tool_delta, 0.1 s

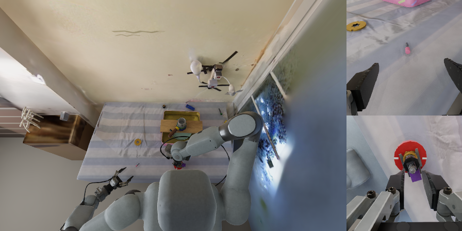R 16 1141 204, 1 100 0, 41 -1 91, 25. L -334 1263 155, 65 38 66, 71 0 -70, 78. Camera 1293, -1 90 43, 100 1 0

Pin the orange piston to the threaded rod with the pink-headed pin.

R500500500500500500502 L501499502500500500501
